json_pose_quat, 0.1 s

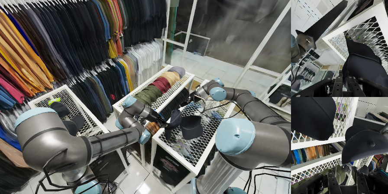R 545 -149 222, -10 72 -68, -73 42 55, 41. L 373 -53 236, -12 -79 -60, 92 14 -36, 8. Camera -61 62 955, 69 4 -72, 4 -100 -2
{"right": {"position": [0.545, -0.149, 0.222], "rotation": [0.115, -0.383, 0.834, 0.380], "gripper": 0.041}, "left": {"position": [0.373, -0.053, 0.236], "rotation": [0.204, 0.522, 0.726, -0.399], "gripper": 0.008}}

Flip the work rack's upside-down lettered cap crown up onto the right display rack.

{"right": {"position": [0.537, -0.127, 0.194], "rotation": [0.118, -0.384, 0.830, 0.387], "gripper": 0.040}, "left": {"rotation": [0.205, 0.522, 0.725, -0.399], "gripper": 0.000}}
